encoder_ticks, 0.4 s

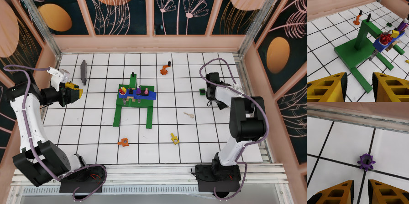R joints 3 101 57 -30 43 72, 347 -404 71, 22 -68 -70, -96 -26 -6, 17. L joints 28 74 72 -70 60 53, 281 290 283, 54 -70 -47, -68 -69 25, 29. Camera -167 -5 967, 49 -1 -87, -1 -100 1
2084,3196,2698,1706,2539,2865,17,2366,2887,2862,1255,2735,2652,29

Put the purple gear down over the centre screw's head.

2072,3214,2700,1691,2541,2859,17,2366,2887,2862,1255,2735,2652,29
